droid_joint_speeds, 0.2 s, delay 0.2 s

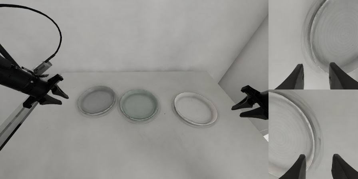R joints -26 93 -56 27 51 2, 310 -364 102, 30 24 -92, -65 -66 -38, 27. L joints 14 98 -66 -29 55 -9, 361 307 110, 26 -32 -91, 57 -71 41, 25. Camera 87 21 430, 71 0 -70, 0 -100 0

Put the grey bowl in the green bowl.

[-0.02, 0.00, 0.01, 0.02, 0.01, -0.03, 0.71, -0.01, 0.00, 0.01, 0.00, -0.01, 0.01, 0.71]
